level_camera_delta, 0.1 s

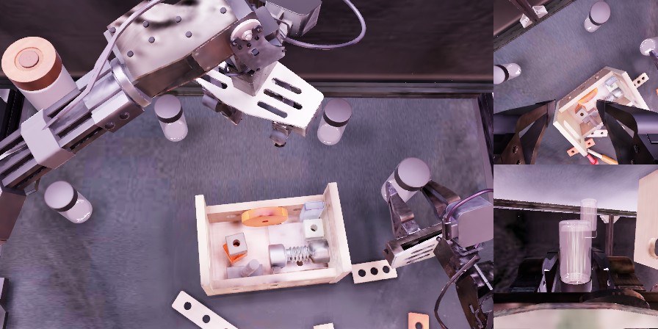R 226 638 219, -33 24 91, -94 1 -34, 35. L 11 520 254, 14 99 8, 86 -8 -51, 52. Camera 752, 0 93 36, 100 0 0

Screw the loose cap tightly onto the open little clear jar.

R529536481500499500465 L500500500500500500501
